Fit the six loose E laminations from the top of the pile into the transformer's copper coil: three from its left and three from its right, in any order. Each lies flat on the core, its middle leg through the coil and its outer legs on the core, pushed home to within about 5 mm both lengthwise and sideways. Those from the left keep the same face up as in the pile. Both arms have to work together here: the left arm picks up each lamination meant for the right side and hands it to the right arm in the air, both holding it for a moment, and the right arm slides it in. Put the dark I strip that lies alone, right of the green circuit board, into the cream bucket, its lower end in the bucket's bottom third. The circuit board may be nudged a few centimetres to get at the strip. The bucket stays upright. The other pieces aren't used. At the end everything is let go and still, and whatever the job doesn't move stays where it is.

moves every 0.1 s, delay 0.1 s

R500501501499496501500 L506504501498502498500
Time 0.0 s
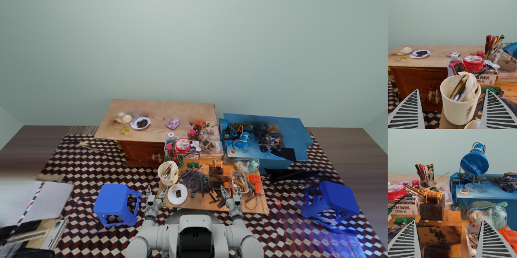C550 R567786355503538592600498497119e543733195 L433784354500538593600501500119e433729191

R500502503497492501500 L513509503496504496500
R498502506495488502500 L522514506493507494500
R497502508494485502500 L528518507491509493500
R497500507497489502500 L522511507494507495500
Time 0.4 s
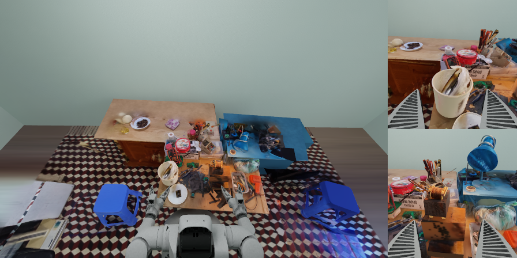C550 R567788355490544589599501510119e550741198 L439790354509545589600494493119e430735194

R496500507497488502500 L522510507495506495500
R498504506495485502500e551527524 L527516507492508494500
R499501507496489501500e544519521 L522512507494507495500
R498502507496489501500 L522510510495507497500
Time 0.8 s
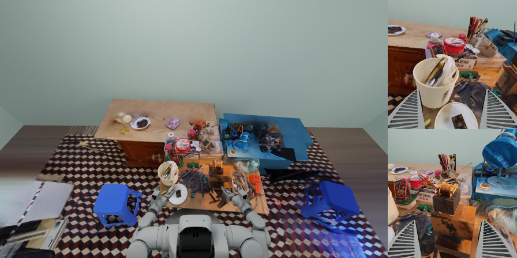C550 R567788357475548584596504526119e564751205 L448796356520553583598485486119e426745201

R498503506495486502500 L527516509492508498500
R500502506496488502500 L524513508493507498500
R499501507496488502500 L523512510494506500500e485529542
R499502506495487502500 L528517510492507501500e485531551
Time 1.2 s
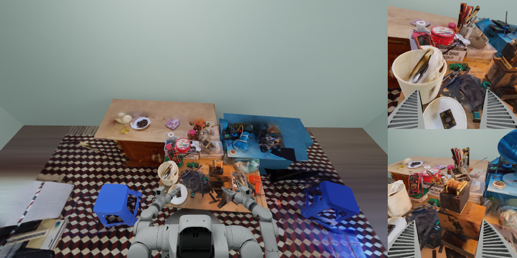C550 R566790359458553574590510543119e582756217 L459802359531560574595479477119e421760217

R501501507496488501500 L525515510493507502500
R501501507497488501500 L524513512494507504500
R501501507496488501500 L527516511493508505500
R501500507496488500500 L525520511491508507500e446497577
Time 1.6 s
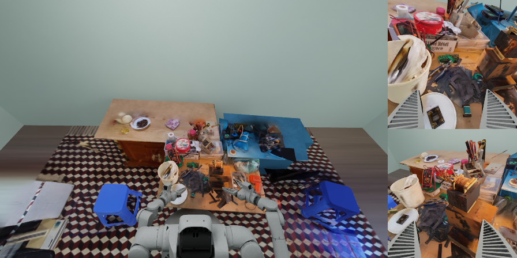C550 R566791361447556564582514556119e595756227 L469807361536566565593477472119e416768233

R500500508497488500500 L526523512490509508500e456497589
R500500509498488500500 L527524515489509509500e469498596
R501500510498489499500 L523523518490509510500e483497594
R503500511499490497500 L520521522491508510500e473477598
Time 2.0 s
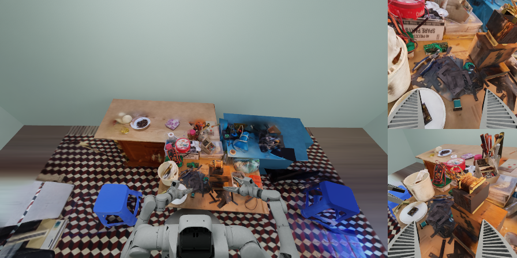C550 R566792363436558551571518568119e607753240 L482815362540575553591477464119e403769256

R505499513500490496500 L518515526494506508500
R504499512500491496500 L509511526496504507500
R506499515500490495500e521477529 L508509529497502507500e489447579
R506499518501489494500e522472532 L517511527497502507500e504451578
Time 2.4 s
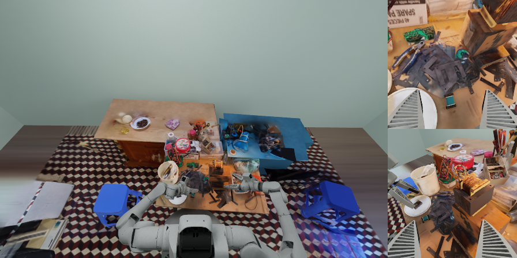C550 R567792368432562539560517578119e615748253 L496827364537586534587480455119e394755295

R504498513501492495500 L506500532500499505500
R504496513501492496500 L508495532502497503500
R504498516501489495500 L515508516500497504500
R507495522502488493500 L514504521503493504500
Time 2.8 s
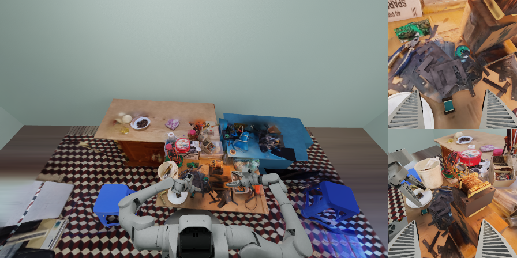C550 R569793373432567530550513586119e621739264 L501833368531591529588485455119e397741318

R508492524503488493500 L510497527506490503500
R509490525503488493500 L507492531508488502500
R510487527503488493500 L508492528508488502500
R512479534506488492500e492507545 L510490528508488502500
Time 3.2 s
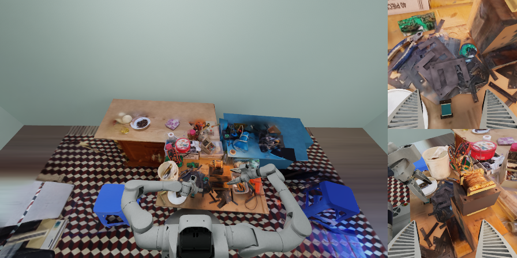C550 R570797377433573517535511593119e624730279 L503839369521592535594491467119e409725335

R510479536507487493500e490509546 L511492525508489502500
R500479530505492497500e494501533 L511491520507494501500
R503479527506493497500 L510494514505495500500e536481510
R504487521504493497500 L505501507503494501500e537485508
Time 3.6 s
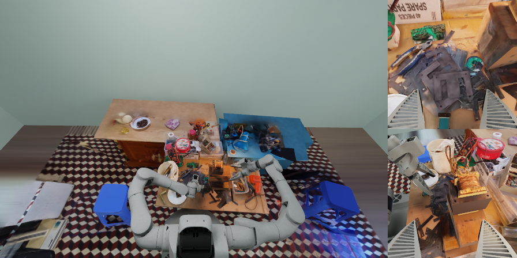C550 R573795384438578509522506597119e622730292 L505839375513589543598496480119e427712346

R505483522504494497500 L508498509504495501500
R504476524506495498500 L507499507503496501500
R503479521505496498500 L502502503502496501500e524493502
R501487515503497499500 L502501503502497501500e523492501
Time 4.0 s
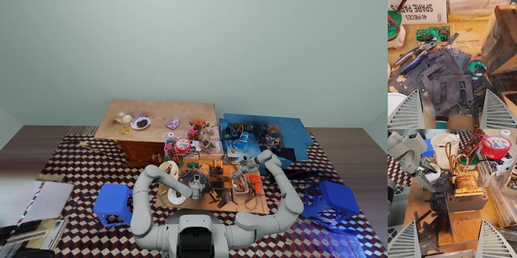C550 R575795388440580506515504599119e622724298 L507840377508588547599498486119e437709348

R499487514503497499500 L505499505502498500500
R499491510502496499500 L504500504501497501500
R500492510502496499500 L501502502501497501500e520494499
R500488513503497499500 L503502501501498500500e522492499
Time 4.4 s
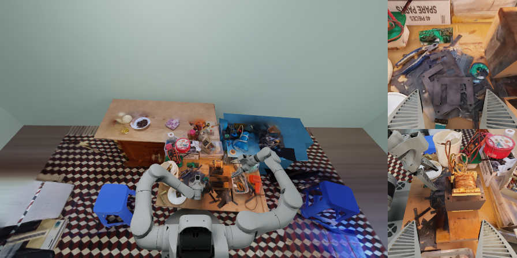C550 R576794390442581503510504599119e621720303 L507840378505587549600500491119e444707348

R498491509 L504497505
R498495504 L503497504
R498499500
hold
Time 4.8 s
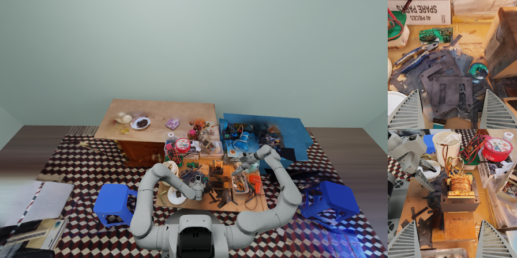C550 R576791394443582504508501600119e620717305 L508841378504587549600500492119e449705348

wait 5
L500507500501499501495
L500513500502499502495
L501520497502500503500e525510495
L501521496502500503500e528508493
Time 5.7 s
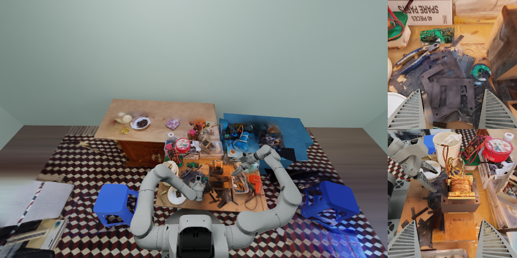C550 R576791393443582504508501600119e620717305 L507844379501586551600502494114e452708347

L506516497
L505510497
L501510497e516500495
L500511497500500501500e520499494
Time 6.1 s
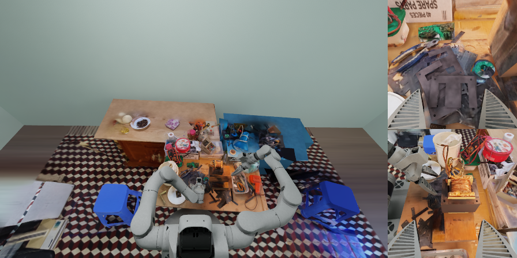C550 R576791393443582504508501600119e620717305 L507850379499585552600504494114e460711345

L505504502
L503505500
L501507497
L501507496e512499495
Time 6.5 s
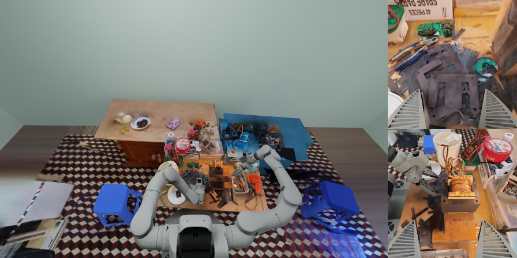C550 R576791393443582504508501600119e620717305 L508852379499585553600505494114e465711344

L500505497e513497495
L504501502
L502503501
L500505499
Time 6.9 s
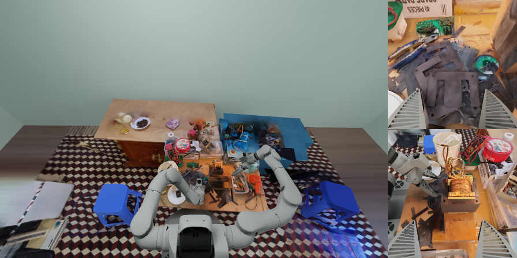C550 R576791393443582504508501600119e620717305 L508854379499585553600505494114e468710343

L500504497
L500503496
L501502496
L501502497
L500502497
L500502497
L500501498
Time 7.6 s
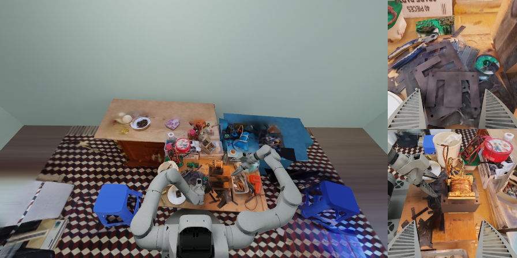C550 R576791393443582504508501600119e620717305 L508855379499585553600505494114e468711342

L500501498
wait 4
L500500500500500500495
L500500500500500500495
L500500500500500500494
L500500500500500500494
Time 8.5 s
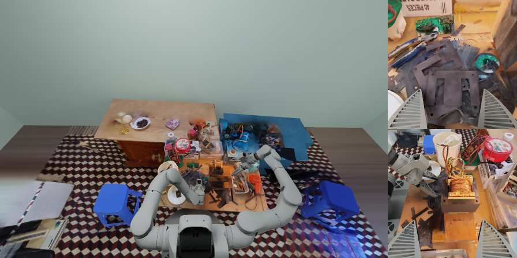C550 R576791393443582504508501600119e620717305 L508855379499585553600505494108e468711342

L500500500500500500494
L500500500500500500494
L500500500500500500494
L500500500500500500494
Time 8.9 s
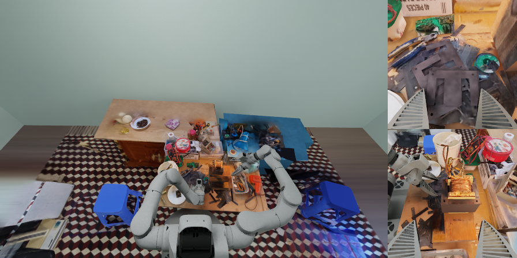C550 R576791393443582504508501600119e620717305 L508855379499585553600505494099e468712342

L500500500500500500494
L500500500500500500495
L500500500500500500495
L500500500500500500507
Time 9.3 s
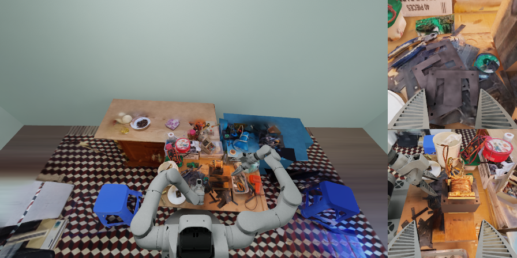C550 R576791393443582504508501600119e620717305 L508855379499585553600505494098e468712342

hold
hold
hold
R500500497 L500492500
R499500493500498500500 L500484500
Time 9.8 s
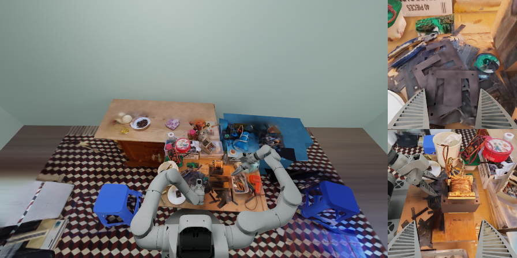C550 R576791393443582504508501600119e620717305 L508855379499585553600505494098e468712342

R496501484500496500500 L500473503501502500500
R494500477500494500500 L499467503501505500500
R494502472499493500500 L500469502501511500500
R493502469499493500500 L501474500500516500500
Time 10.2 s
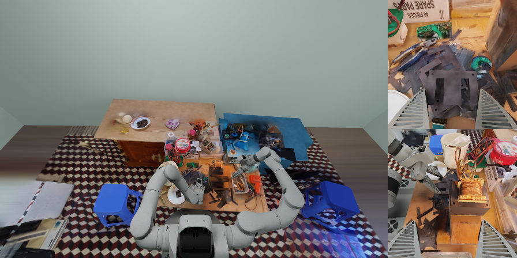C550 R574791388442582501503501600119e622717302 L508847377501585552599505490098e466704344

R491496473501493500500 L499478498499519500500
R492499472501493500500 L499478498500519500500
R490502474500494499500 L498478498500519500500e492464498
R488504477500495499500 L499478497500520500500
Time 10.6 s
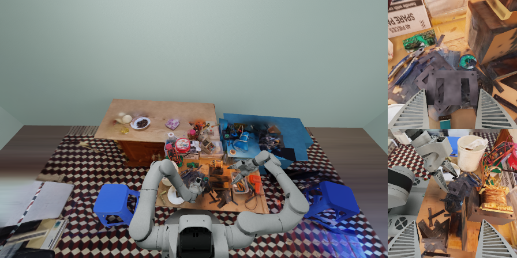C550 R569792374442581494491501600119e624715295 L509838373517586548592504461098e461689345

R485504482500496500500 L499477498500520500500
R483505484 L500478498500519500500
R479504488501499499500 L499478498500519501500
R477500494503500499500 L499478497500519501500
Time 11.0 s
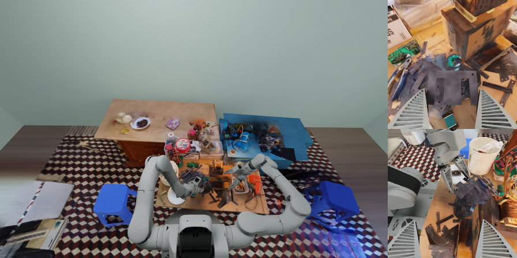C550 R563794366442581489486503599119e625715292 L509832371529587541579503439098e458678343

R474495503505501499500e501483497 L498478497500519500500e482474494
R472489513506502499500e500487502 L499479497500519500500e479476495
R471490514505501499500 L497480498499518500500
R469500503502501499500 L498479499500519500500
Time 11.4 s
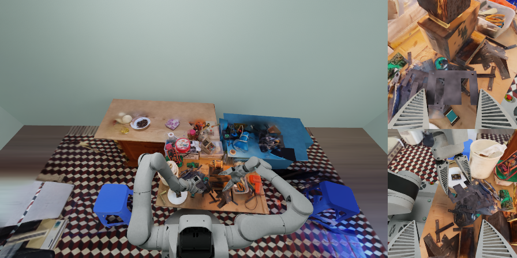C550 R552796364442581491487502599119e625710291 L510824367539587530558502418098e453668341

R468505498 L498478500501519500500
R469505498500501500500 L498479499500519501500e485482492
R471506497499502500500 L499479499500518501500e481484494
R473507496 L499478501500517500500
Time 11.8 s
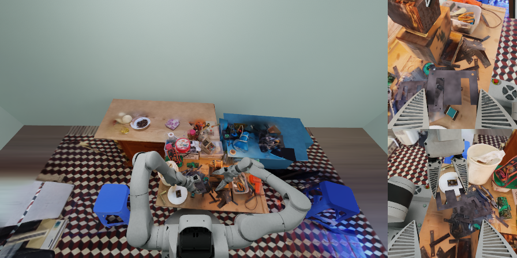C550 R539796365442582494489499599119e624709295 L510817363546588516531501405098e450660338

R477508496 L504475501500514499500
R480507496 L506474503501509500500
R488505496 L505482504501504500500e489490494
R492504497500500499500 L506485504e487493496
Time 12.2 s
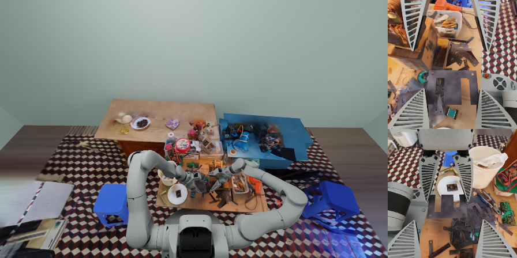C550 R529798364442581494490500600119e623708300 L511807361548588505511500401098e447653334

R493504498 L506486504
R493504498 L507486502
R495504498 L505489501
R494504498 L502494501
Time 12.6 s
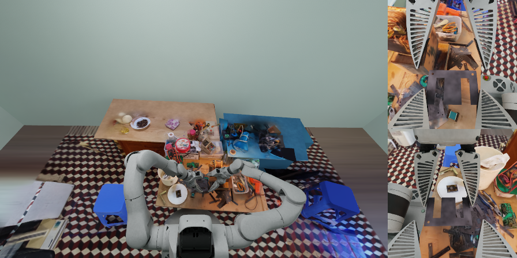C550 R526799364443582495491499600119e623707301 L514802362548587505510500401098e444651332

R494504498e498493507 L501497501e494500500
R494504498e498492507 L501498500e493501501
R495498505
R496500503
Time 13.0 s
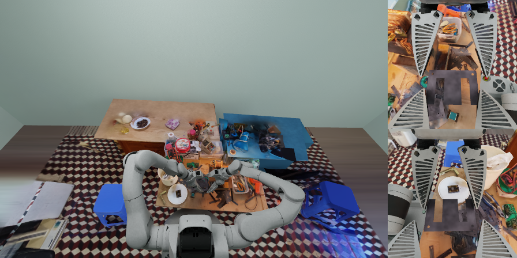C550 R523801363443582494491500600119e622706303 L514801362548588505510500401098e443650332

R497502500
R496502499
R496503498
R498503499
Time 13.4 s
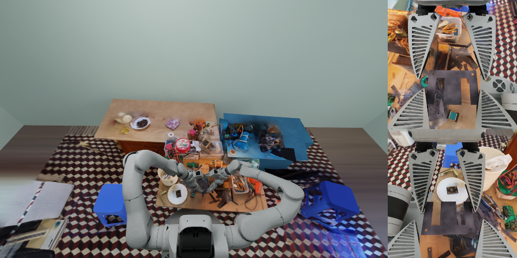C550 R522801363443582495491499600119e622705304 L514801362548588505510500401098e442650332

R499502499e499495503
hold
R500497503
R500498502
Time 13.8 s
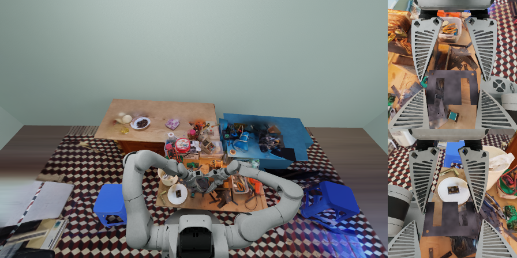C550 R521802362443582494491500600119e621704305 L514801362548587505510500401098e442650332

hold
hold
R500500501500500500495
R500500501500500500495
R499500500500500500494
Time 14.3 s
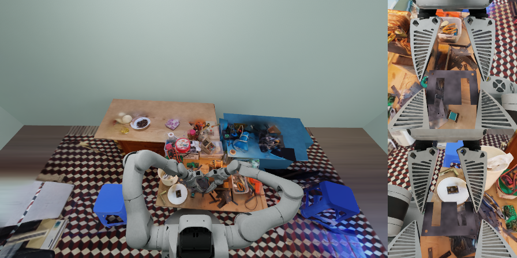C550 R522802363443582495491500600115e621704305 L514801362548587505510500401098e442650332

R499499500500500500494
R500500500500500500494
R500500500500500500494
R500500500500500500494
